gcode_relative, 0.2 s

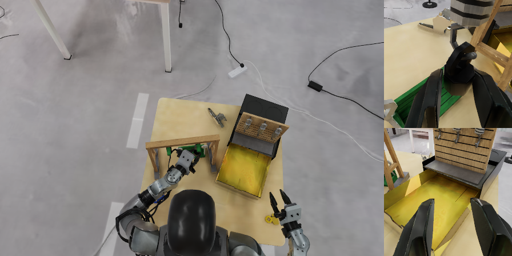R 183 -298 163, 94 30 -17, 30 -95 0, 34. L 343 5 93, 79 -53 -31, -55 -84 2, 28. Camera 9 22 1073, 42 1 -91, 7 -100 2

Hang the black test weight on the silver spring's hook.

T1 G91 G1 X0.0 Y0.0 Z0.0 A0.0 B0.0 C0.0 S34.0
T2 G91 G1 X-0.8 Y0.0 Z-4.6 A0.0 B0.0 C0.0 S0.5
